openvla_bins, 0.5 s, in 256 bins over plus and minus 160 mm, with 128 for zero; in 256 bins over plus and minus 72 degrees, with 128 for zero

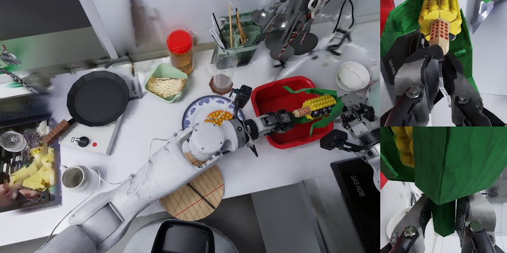R 439 -77 725, -39 -84 37, 13 -45 -88, 24. L 267 -24 679, 94 -27 22, 11 -37 -92, 0. Camera 841, 0 -33 -95

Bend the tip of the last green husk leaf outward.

128 128 128 128 128 128 0 128 128 128 128 128 128 81
